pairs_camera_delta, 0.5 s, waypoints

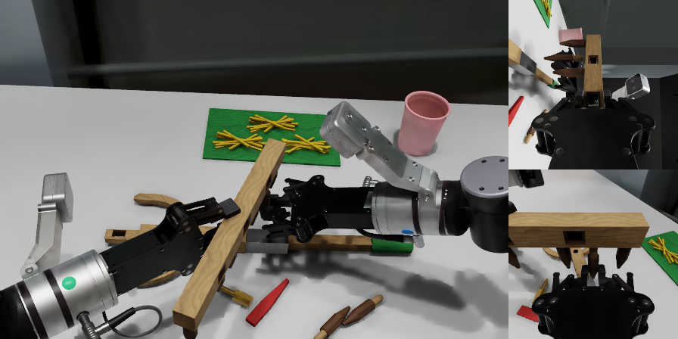R 20 46 667, -87 3 49, 36 -65 67, 12. L -29 53 575, 83 -36 43, 5 -71 -70, 24. Camera 577, 5 -71 -71

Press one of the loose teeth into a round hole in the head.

R: position x=-2 y=-10 z=-9 rotation rx=-0.5 ry=+0.4 rz=-0.7 grip=-12 | L: position x=+0 y=+0 z=+0 rotation rx=+0.3 ry=-0.6 rz=+0.0 grip=-24
